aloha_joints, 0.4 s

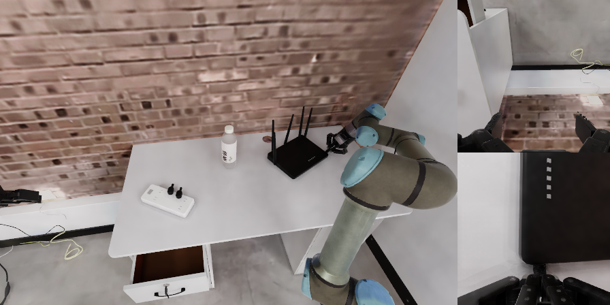R joints 54 -69 87 -111 -68 27, 652 -660 14, 27 29 -92, 83 42 37, 1. L joints 71 -126 111 -103 -82 -15, 376 529 241, 48 -2 -88, 2 100 -1, 88. Camera -117 -16 817, 72 -12 -69, -16 -99 0
[1.247, -2.207, 1.937, -1.798, -1.438, -0.255, 1.00, 0.937, -1.209, 1.521, -1.940, -1.180, 0.470, 0.01]

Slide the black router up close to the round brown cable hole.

[1.247, -2.207, 1.937, -1.798, -1.438, -0.255, 1.00, 0.943, -1.238, 1.563, -1.966, -1.182, 0.504, 0.00]
